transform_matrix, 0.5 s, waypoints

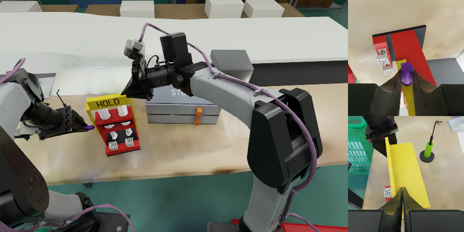R 315 162 249, -16 97 -21, 99 16 -1, 0. L 258 308 133, 29 -8 -95, 92 31 26, 14. Camera -69 -6 628, 64 3 -77, 7 -100 2
right matrix: -0.022 0.987 -0.156 0.315 0.206 0.157 0.966 0.162 0.978 -0.011 -0.207 0.249; gripper: 0.000
left matrix: -0.273 0.916 0.295 0.258 0.948 0.309 -0.082 0.308 -0.166 0.257 -0.952 0.133; gripper: 0.014

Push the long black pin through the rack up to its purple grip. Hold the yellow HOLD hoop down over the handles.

left matrix: -0.263 0.921 0.288 0.261 0.946 0.305 -0.110 0.297 -0.189 0.244 -0.951 0.132; gripper: 0.000
